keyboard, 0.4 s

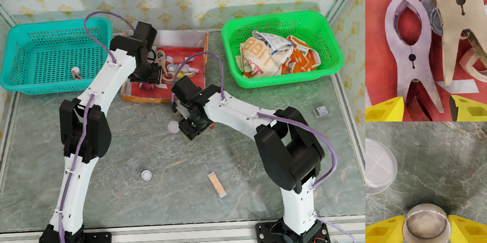R 30 840 338, -10 99 11, 73 0 69, 39. L -124 812 506, 8 97 23, 99 -5 -12, 42. Camera 858, -1 92 39, 100 1 0

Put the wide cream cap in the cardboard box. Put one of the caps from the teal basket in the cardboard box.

R> a1 r27 w1 i2 e2 j1 x7 L> r50 i6 e1 l2
